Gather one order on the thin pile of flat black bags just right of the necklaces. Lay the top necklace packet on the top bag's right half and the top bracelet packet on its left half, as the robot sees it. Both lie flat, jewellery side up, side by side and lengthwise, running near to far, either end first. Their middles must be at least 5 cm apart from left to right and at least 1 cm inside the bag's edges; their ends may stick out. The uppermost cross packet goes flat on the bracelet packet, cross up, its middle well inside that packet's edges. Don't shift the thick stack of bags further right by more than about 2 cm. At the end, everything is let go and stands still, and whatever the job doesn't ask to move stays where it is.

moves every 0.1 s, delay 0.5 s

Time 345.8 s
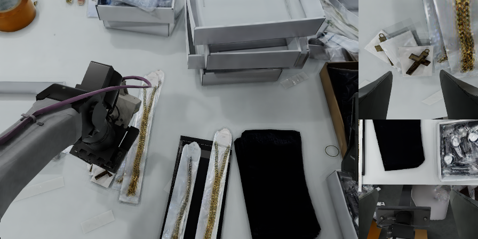C562 R568604287502589545600499497087 L460671309504599514591502460058

L500512499496500501500
L500510499496500501500
L500509499496500501500
L500509499496500501500
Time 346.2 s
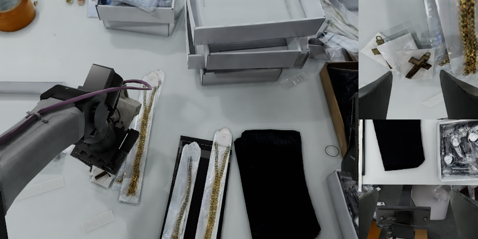C562 R568604287502589545600499497087 L460673308504599511591501460058

L500509500497500501500
L500509500497500501500
L501506500
L501502502
L501501502
hold
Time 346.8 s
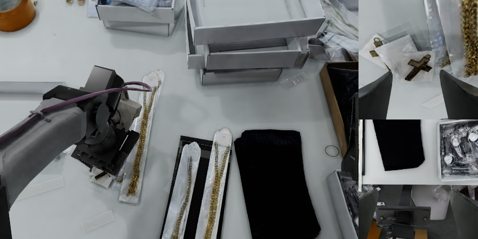C562 R568604287502589545600499497087 L460675307504600509591500459058

hold
hold
hold
L500501500500500500494
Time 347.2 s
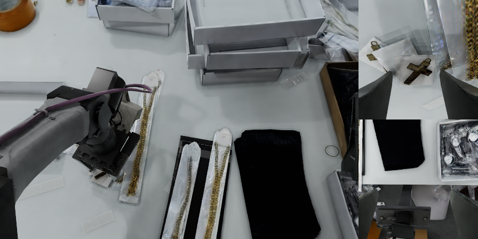C562 R568604287502589545600499497087 L460676307503600507591500459058

L500501500500500500494
L500501499499500500488
L501501499499500500488
L501501499499500500488
L501501498499500500492
L501501498499500500494
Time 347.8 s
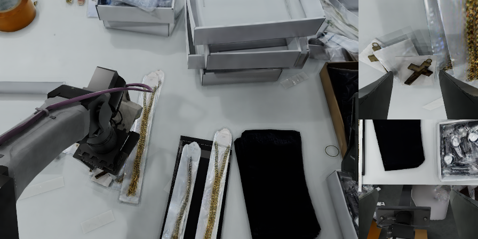C562 R568604287502589545600499497087 L460676308503600507591500460054

L501501498499500500494
L501501498499500500504
L501501498
hold
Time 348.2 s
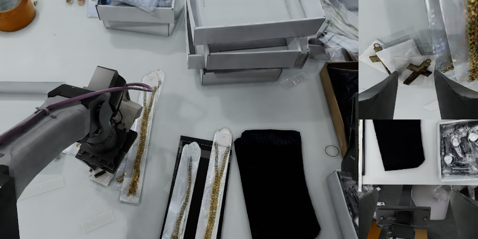C562 R568604287502589545600499497087 L460676308502600507591501460044

hold
L501493501503500499500
L501486504505500498500
L501475505508500497500
L503465507511500497500
L511463505511498497500
L518465501509495497500
L530473496506491497500
L540477495504489497500
